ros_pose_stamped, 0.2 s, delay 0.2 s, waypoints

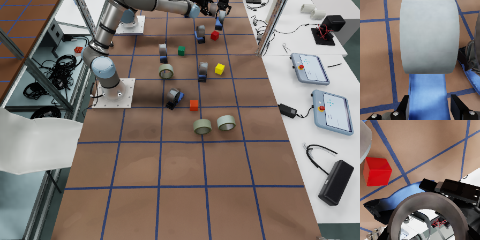R 667 227 211, 74 15 -66, 22 87 44, 80. L 738 258 122, -17 -52 -84, -98 18 8, 54. Camera 430 -1154 989, -1 50 -86, 100 0 -1
right_pose: {position: {x: 0.6668, y: 0.2270, z: 0.2110}, orientation: {x: 0.195, y: 0.890, z: 0.166, w: 0.377}}
right_gripper: {position: 0.0798}
left_pose: {position: {x: 0.7379, y: 0.2578, z: 0.1215}, orientation: {x: 0.622, y: -0.730, z: 0.150, w: 0.242}}
left_gripper: {position: 0.0537}

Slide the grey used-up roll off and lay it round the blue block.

right_pose: {position: {x: 0.6540, y: 0.2469, z: 0.2406}, orientation: {x: 0.197, y: 0.889, z: 0.167, w: 0.378}}
right_gripper: {position: 0.0396}
left_pose: {position: {x: 0.7379, y: 0.2582, z: 0.1215}, orientation: {x: 0.624, y: -0.728, z: 0.153, w: 0.239}}
left_gripper: {position: 0.0136}
